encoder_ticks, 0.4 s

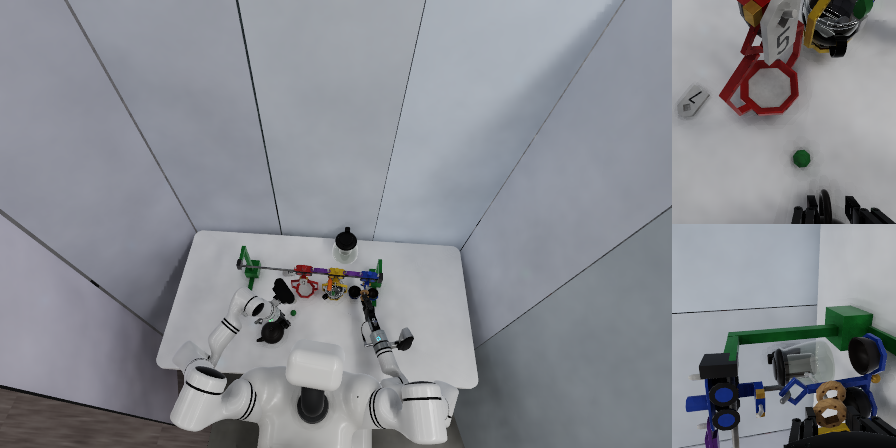R joints 7 112 -154 -49 -116 53 -106, 404 -149 102, 93 31 -17, -18 -1 -98, 32. L joints -23 -109 108 93 -36 -85 16, 323 145 68, 17 -20 -96, -77 -64 0, 26. Camera -103 -35 1409, 54 1 -84, 6 -100 3
2125,3319,291,1490,728,2647,847,32,1783,812,3275,3102,1644,1086,2228,26

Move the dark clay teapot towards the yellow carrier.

2149,3329,296,1523,730,2646,867,0,1781,795,3287,3054,1657,1126,2243,26
